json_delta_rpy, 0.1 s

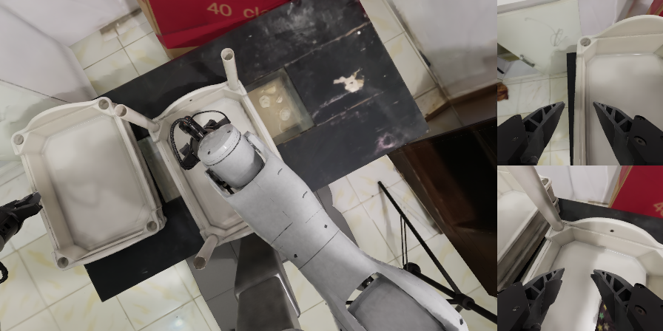R 394 -1 124, 44 28 -85, 38 -92 -11, 49. L 429 442 142, 50 4 -87, -3 -100 -7, 47. Camera 251 -82 767, 4 -2 -100, -42 -91 0

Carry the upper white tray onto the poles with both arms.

{"right": {"position": {"x": 5.9, "y": 18.9, "z": 8.7}, "rotation": {"roll": 2.4, "pitch": -0.8, "yaw": -0.3}, "grip": 0.64}, "left": {"grip": 0.61}}
